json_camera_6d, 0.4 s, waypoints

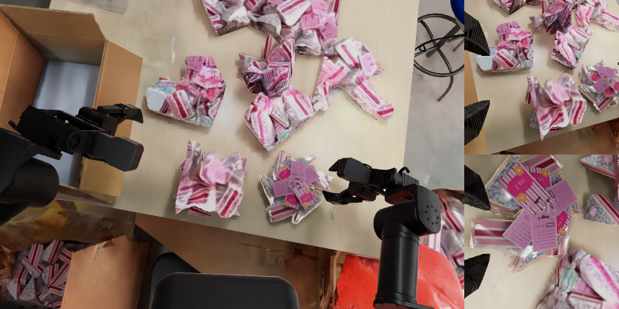R 267 75 1216, -47 2 88, 32 -93 19, 60. L -204 -40 915, 32 0 95, -36 92 12, 60. Camera 1273, 0 -22 -98
{"right": {"position": [0.267, 0.075, 1.216], "rotation": [-0.822, -0.369, -0.434, 0.317, -0.929, 0.190], "gripper": 0.060}, "left": {"position": [-0.204, -0.040, 0.915], "rotation": [0.875, 0.383, -0.295, -0.363, 0.924, 0.124], "gripper": 0.060}}

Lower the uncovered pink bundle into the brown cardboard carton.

{"right": {"position": [0.247, 0.074, 1.257], "rotation": [-0.823, -0.368, -0.432, 0.314, -0.929, 0.193], "gripper": 0.059}, "left": {"position": [-0.204, -0.040, 0.915], "rotation": [0.875, 0.383, -0.295, -0.362, 0.924, 0.124], "gripper": 0.060}}
